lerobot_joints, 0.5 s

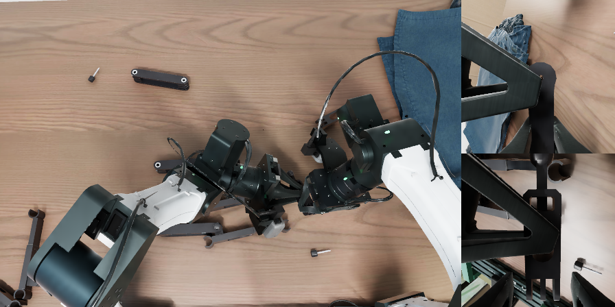R joints 15 85 60 -67 -28 0, 209 -114 126, -15 45 -88, 19 -86 -47, 39. L joints -38 105 45 19 55 100, 235 -94 108, -13 -92 -37, -37 39 -84, 13. Camera 30 19 907, 34 1 -94, -2 -100 -2
{"right_j1.pos": 15.0, "right_j2.pos": 85.1, "right_j3.pos": 59.9, "right_j4.pos": -67.2, "right_j5.pos": -28.4, "right_j6.pos": 0.1, "right_grip.pos": 43, "left_j1.pos": -37.7, "left_j2.pos": 104.7, "left_j3.pos": 45.0, "left_j4.pos": 18.9, "left_j5.pos": 55.1, "left_j6.pos": 99.9, "left_grip.pos": 15}

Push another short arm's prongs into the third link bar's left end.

{"right_j1.pos": 7.5, "right_j2.pos": 85.4, "right_j3.pos": 68.5, "right_j4.pos": -79.5, "right_j5.pos": -27.8, "right_j6.pos": -8.6, "right_grip.pos": 43, "left_j1.pos": -36.2, "left_j2.pos": 95.5, "left_j3.pos": 47.0, "left_j4.pos": 10.0, "left_j5.pos": 54.7, "left_j6.pos": 100.3, "left_grip.pos": 0}
